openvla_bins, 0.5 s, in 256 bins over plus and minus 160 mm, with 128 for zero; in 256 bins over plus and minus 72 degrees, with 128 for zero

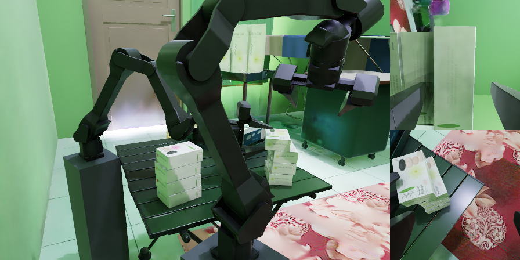R 266 -49 591, 23 59 77, 87 23 -43, 86. L 198 22 751, 100 8 1, 7 -95 -31, 58. Camera 373, 0 -95 -31

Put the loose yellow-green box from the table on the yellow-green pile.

128 128 128 128 128 128 255 89 116 126 128 128 128 171
